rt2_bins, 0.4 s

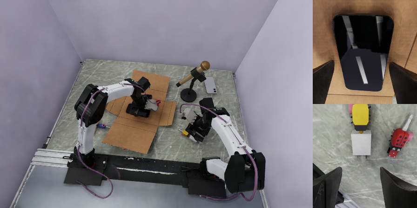R 178 -262 81, 11 22 -97, 88 -47 -1, 61. L 335 84 20, 0 -23 -97, -99 16 -4, 86. Camera -173 -46 924, 53 2 -85, 8 -100 2

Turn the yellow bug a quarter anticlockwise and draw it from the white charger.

0 129 133 104 131 125 129 74 130 128 136 128 128 128 0
